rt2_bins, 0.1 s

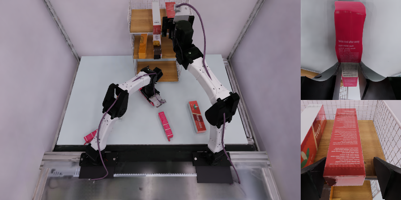R 545 -103 438, 100 2 3, 2 -100 2, 84. L 407 44 27, 2 -1 -100, -59 80 -2, 28. Camera -173 9 947, 50 1 -86, 0 -100 -2

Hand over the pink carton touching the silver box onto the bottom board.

0 128 128 128 128 128 128 10 126 128 143 128 128 139 255
